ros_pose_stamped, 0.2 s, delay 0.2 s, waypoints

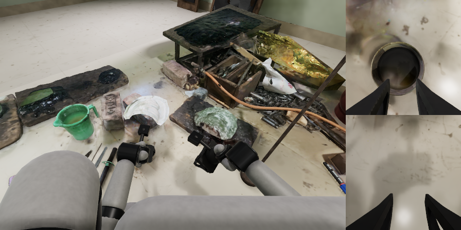R 400 -39 133, 29 41 -86, 81 -58 0, 39. L 468 185 82, 54 -9 -84, -17 -98 -1, 31. Base. Camera 62 61 741, 69 1 -72, 1 -100 0
right_pose: {position: {x: 0.3996, y: -0.0390, z: 0.1333}, orientation: {x: -0.858, y: -0.442, z: -0.232, w: 0.121}}
right_gripper: {position: 0.0391}
left_pose: {position: {x: 0.4677, y: 0.1846, z: 0.0820}, orientation: {x: 0.955, y: -0.085, z: 0.284, w: 0.020}}
left_gripper: {position: 0.0314}
base: {forward: 0.0000, left: 0.0000, turn_left: 0.000}

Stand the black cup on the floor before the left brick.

right_pose: {position: {x: 0.3990, y: -0.0388, z: 0.1326}, orientation: {x: -0.857, y: -0.447, z: -0.229, w: 0.118}}
right_gripper: {position: 0.0404}
left_pose: {position: {x: 0.4773, y: 0.1612, z: 0.0842}, orientation: {x: 0.958, y: -0.084, z: 0.273, w: 0.024}}
left_gripper: {position: 0.0324}
